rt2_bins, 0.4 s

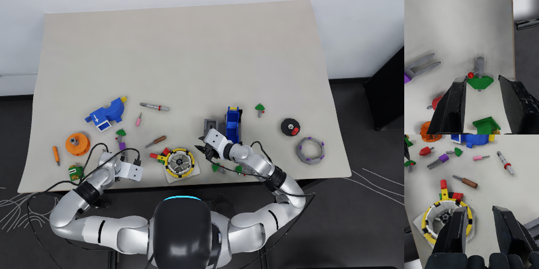R 285 -27 147, 40 77 -49, 89 -46 -1, 25. L 209 255 52, 2 12 -99, -98 20 0, 30. Camera -10 -36 1051, 34 0 -94, -1 -100 -1

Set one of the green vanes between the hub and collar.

0 129 125 130 130 127 127 179 127 128 125 128 130 128 160
